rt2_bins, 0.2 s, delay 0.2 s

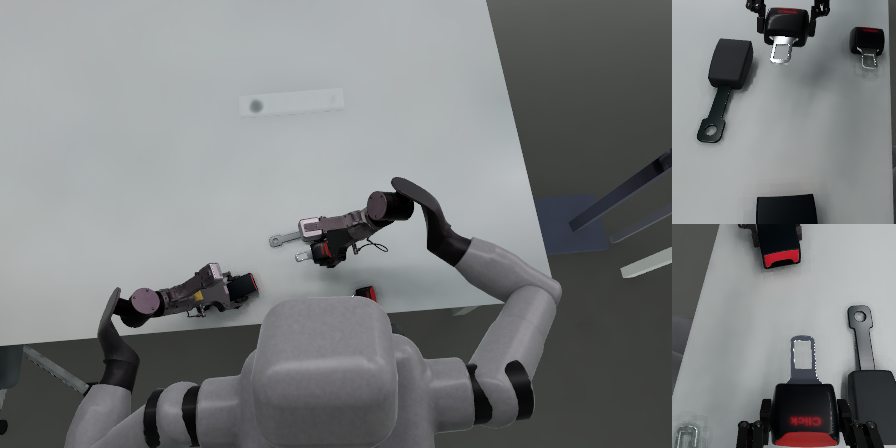R 335 9 84, -10 58 -81, 99 16 -1, 53. L 271 229 20, 23 -68 -69, -95 -32 0, 49. Camera 25 -13 1211, 32 -1 -95, -8 -100 -1

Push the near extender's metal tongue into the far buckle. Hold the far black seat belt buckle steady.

0 121 150 105 127 127 133 112 128 128 127 128 127 126 126
